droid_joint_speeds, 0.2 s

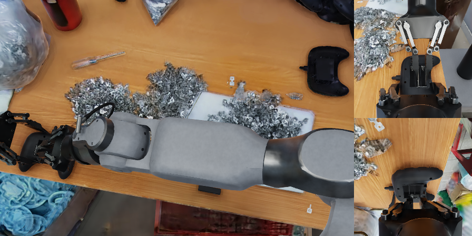R joints 23 81 -76 95 -101 28 2, 356 291 28, 1 71 -71, -100 1 0, 12. L joints 133 9 -76 -95 -42 -8 61, 368 294 10, 1 -65 -76, -100 -1 0, 67. Camera 164 -43 1038, 30 5 -95, 18 -98 0

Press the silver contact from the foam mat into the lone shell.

[0.00, 0.03, 0.00, -0.01, 0.01, 0.00, -0.01, 0.86, 0.00, 0.00, 0.00, -0.01, -0.01, -0.03, 0.01, 0.32]
